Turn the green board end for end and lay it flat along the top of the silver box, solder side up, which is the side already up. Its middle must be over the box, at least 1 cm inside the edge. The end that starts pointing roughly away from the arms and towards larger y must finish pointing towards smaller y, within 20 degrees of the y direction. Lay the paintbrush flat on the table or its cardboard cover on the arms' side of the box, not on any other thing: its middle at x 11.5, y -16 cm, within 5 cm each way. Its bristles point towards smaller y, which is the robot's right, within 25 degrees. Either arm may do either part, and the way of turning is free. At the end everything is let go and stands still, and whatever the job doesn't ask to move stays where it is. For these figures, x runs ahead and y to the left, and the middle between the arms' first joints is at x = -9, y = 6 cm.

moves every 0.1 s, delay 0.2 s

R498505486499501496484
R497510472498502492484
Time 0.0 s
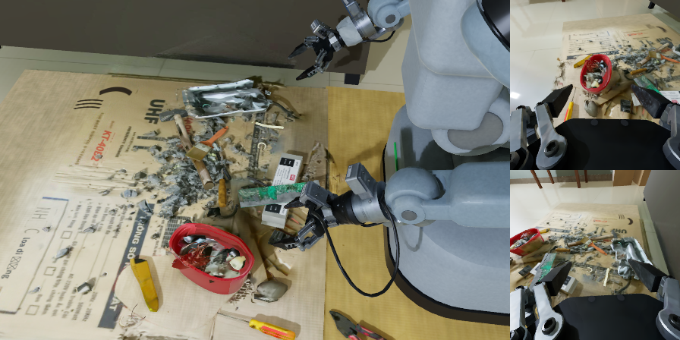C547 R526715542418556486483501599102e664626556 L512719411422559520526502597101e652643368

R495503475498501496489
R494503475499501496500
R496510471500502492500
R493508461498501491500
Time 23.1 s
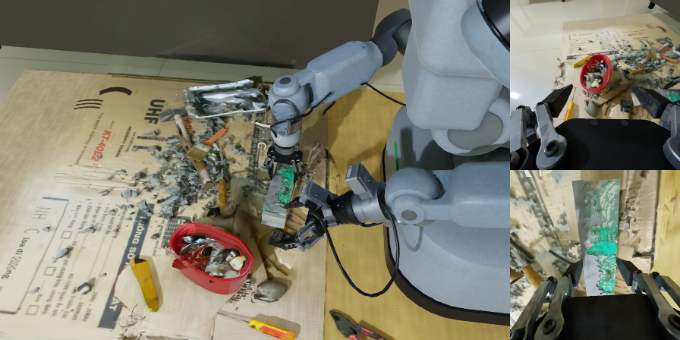C547 R522767484500600500597500475062e600677526 L512719411422559520526502597101e652643368

hold
hold
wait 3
R501501500500500500521
R501501500500500500521
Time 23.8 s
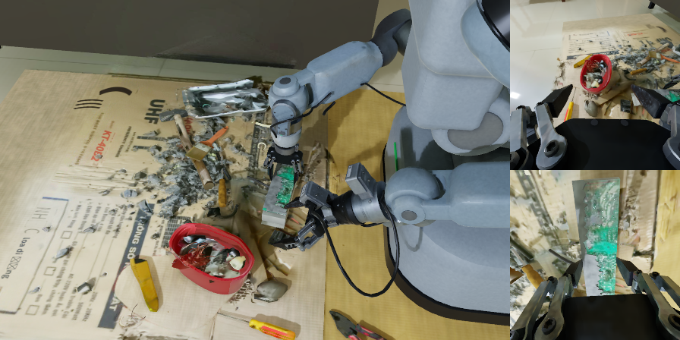C547 R522767483500600500597500475062e600677526 L512719411422559520526502597101e652643368

R500500500501500500518
R500500500501500500506
hold
hold
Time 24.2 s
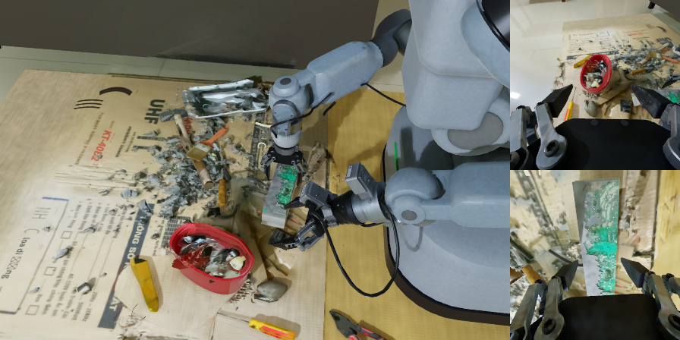C547 R523767483500600501597500475081e600677526 L512719411422559520526502597101e652643368

hold
R499485501
R499470501
R487459508499502504460e505499505
R480456515498504506460e505498508
R477472521498506506467
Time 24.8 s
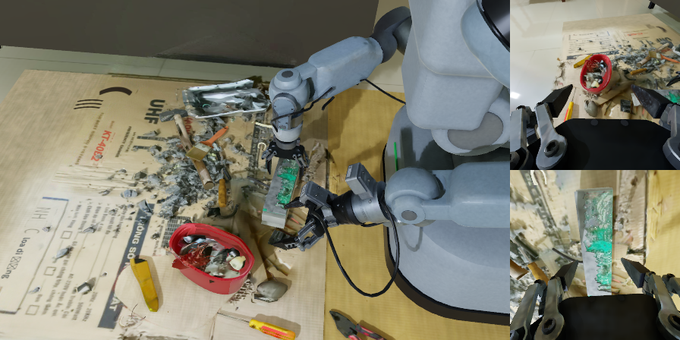C547 R521758484499600501597501474071e599676528 L512719411422559520526502597101e652643368

R473488525499505505486
R472495526499504504495e499502493
R483497517500502503500e502503489
R485500515499503502500
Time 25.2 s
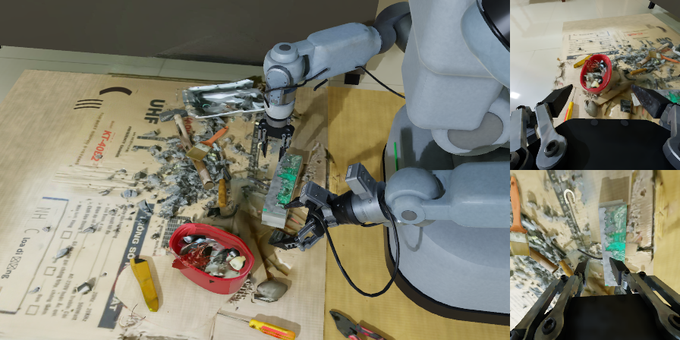C547 R511750493492600499595507468039e599675530 L512719411422559520526502597101e652643368

R480502520499504502500
R472500529499505504500
R483499518500503503500
R484500519500503502500
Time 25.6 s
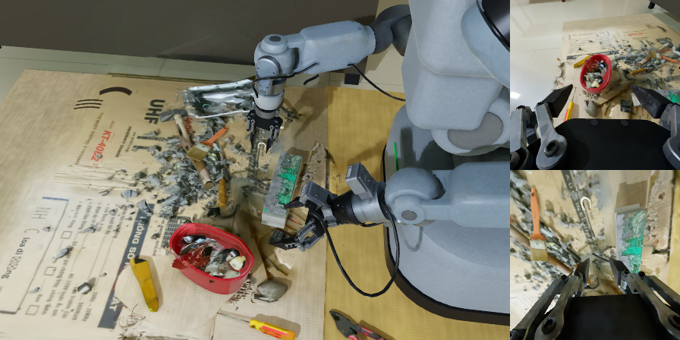C547 R503750500488599497593510464038e598676529 L512719411422559520526502597101e652643368

R477500521499503503500
R471499528499504504500
R484500518499503502500
R484500519499503502500
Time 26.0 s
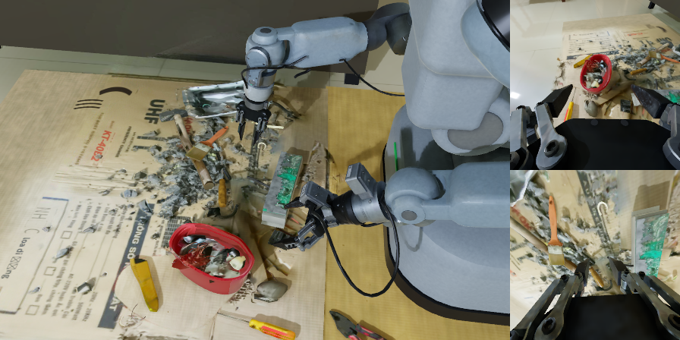C547 R495750508484599497591513460038e595675530 L512719411422559520526502597101e652643368

R478500522499503503500
R472499529499504504500
R483500518499503502500
R484501518500503502500
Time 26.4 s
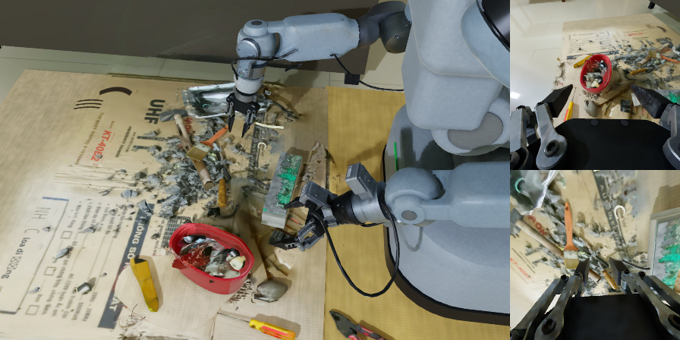C547 R487750516480598496588516456038e591675531 L512719411422559520526502597101e652643368

R481502518499503503500
R480502520499503503500
R485502516499503502500
R490501510
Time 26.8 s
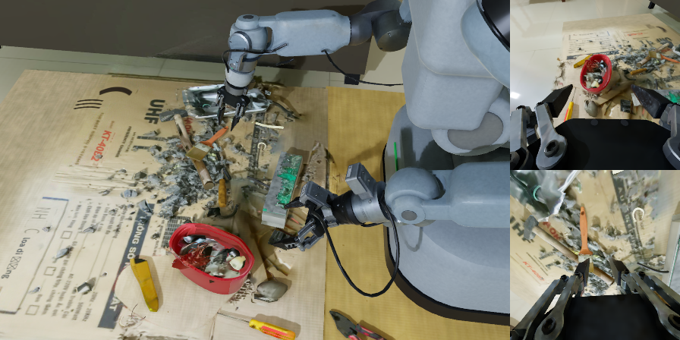C547 R480750523476597496586519453038e588674531 L512719411422559520526502597101e652643368

R493504506499501501500e496498505
R494507505499501502500e497498505
R496508507
R497507505500501500500
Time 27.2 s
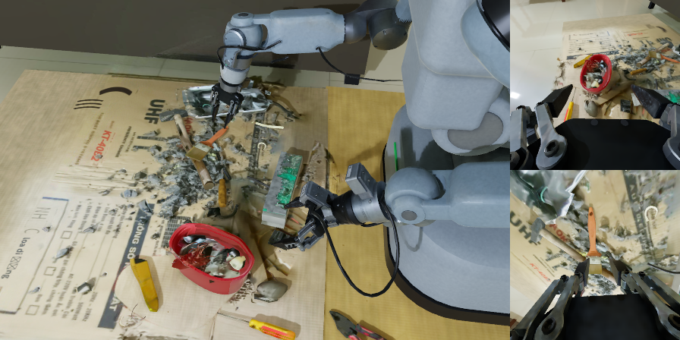C547 R476752526474596495585520450038e585674532 L512719411422559520526502597101e652643368

R496506504
R496506503499501501500
R496505503
R497504503500501501500
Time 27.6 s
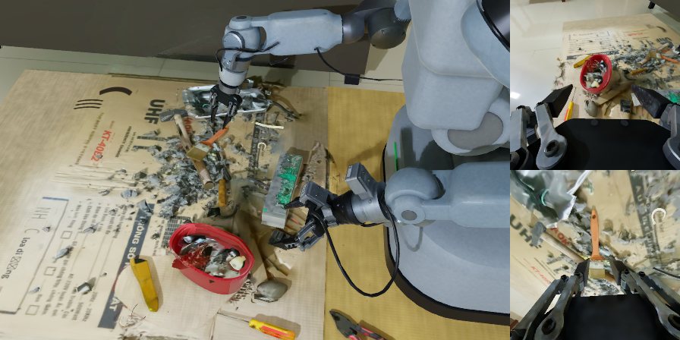C547 R475755528474596495584520450038e585673532 L512719411422559520526502597101e652643368

R498502501
hold
hold
hold
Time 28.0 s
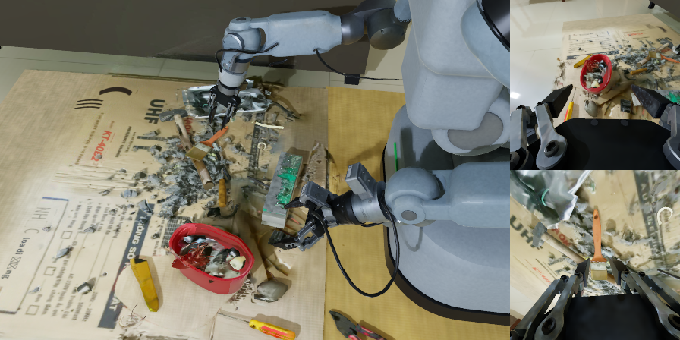C547 R474756529473596495583521449038e584673532 L512719411422559520526502597101e652643368

R497509500498500499500
R495517500497499497500
R494521502497499496500
R493522501497499496500
R495521500498500496500
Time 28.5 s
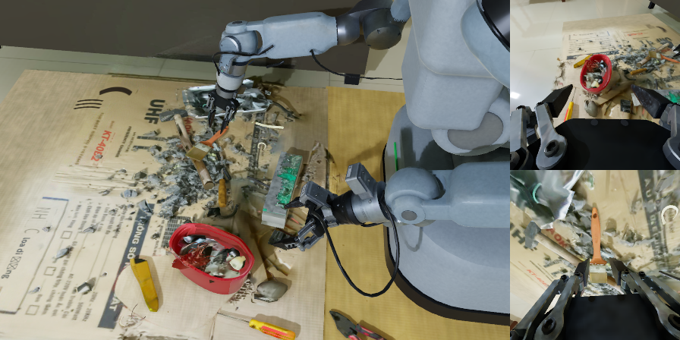C547 R473761529476597492585517450038e580673531 L512719411422559520526502597101e652643368

R496518500499500497500
R496514499e488495505
R497512499e492495506
R499509503
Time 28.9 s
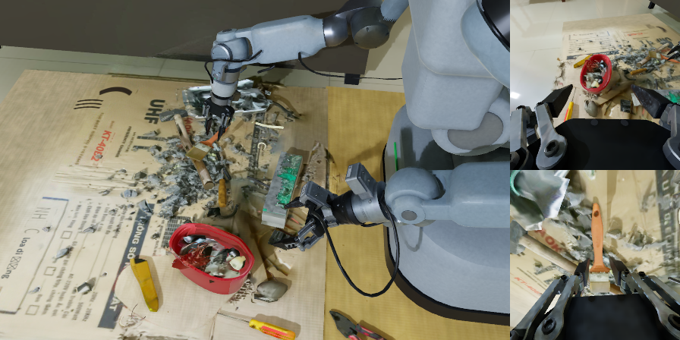C547 R470769528479597488585512449038e573671530 L512719411422559520526502597101e652643368

R500506501
R499503500500500500462
R499501499499500500462
R499499500500500500474
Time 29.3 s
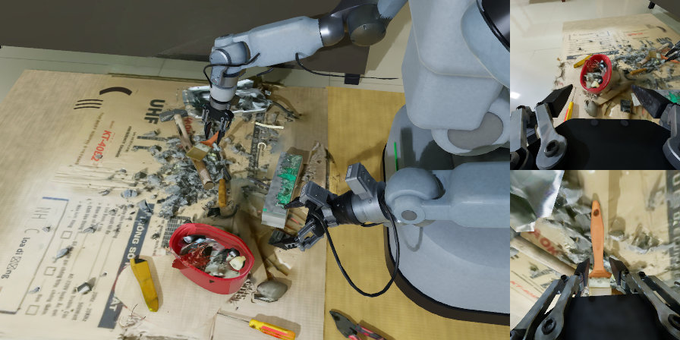C547 R471771529480597489586512450026e572670531 L512719411422559520526502597101e652643368

R500499500500500500482
R499499500500500500482
R500500500500500500482
R500491500
R500482500
R499475501
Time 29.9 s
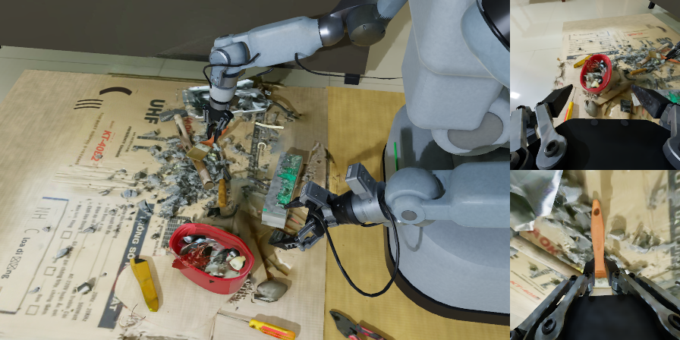C547 R470770528480597489585512449018e572670531 L512719411422559520526502597101e652643368

R500474501
R499484501e504498511
R499495501e501498508
R501500502
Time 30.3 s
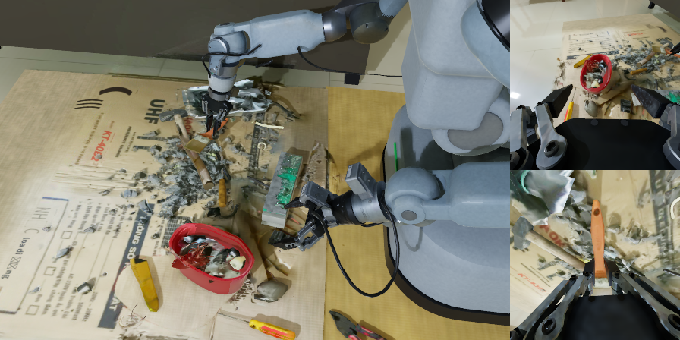C547 R470761528480597488585512449018e574670534 L512719411422559520526502597101e652643368

hold
R499499502
hold
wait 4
R502497499502491501490
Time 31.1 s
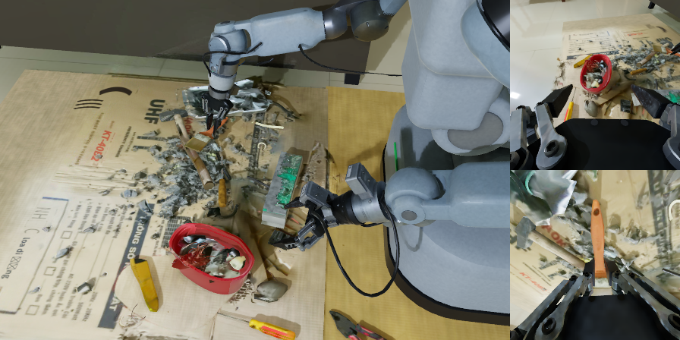C547 R470761528480597489586512450018e574669536 L512719411422559520526502597101e652643368

R505495497504483501490
R508494497505481501490
R509495496505481500490
R510496497505481500490
R510496496505480501490
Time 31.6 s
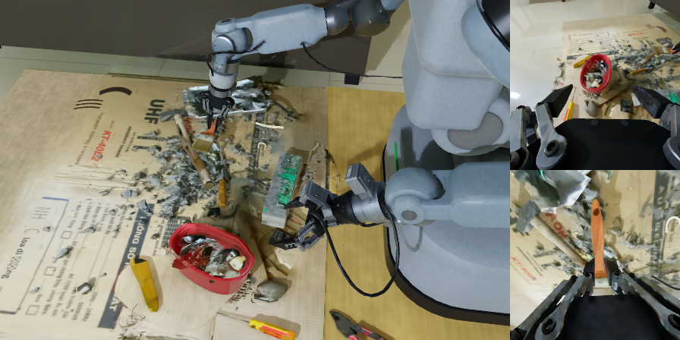C547 R472759527481598490595516474018e575668540 L512719411422559520526502597101e652643368

R510496496504480501490
R512498496504480500490
R512498497505481500490
R512498496505481500490
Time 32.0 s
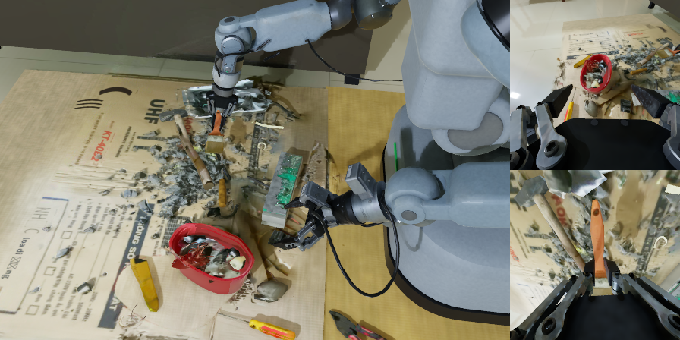C547 R475757526482598490598518503018e577666545 L512719411422559520526502597101e652643368

R512499495504480500490
R513499496504480500490
R512499496504481500490
R512500495504481500490
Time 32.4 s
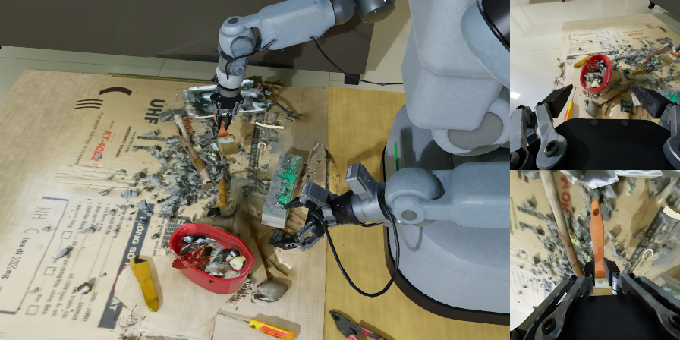C547 R480756524484598491593518532018e578664549 L512719411422559520526502597101e652643368

R512500495504480501490
R511499496504480501490
R511500496504481500490
R511501495504481500490
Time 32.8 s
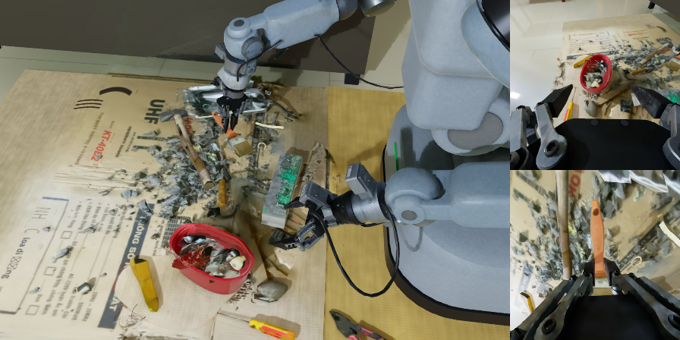C547 R484755522486599492580516558018e580662554 L512719411422559520526502597101e652643368

R511500495504480500490
R512500495503480500490e497487515
R511499495503480501490e496485517
R512499497504480500490
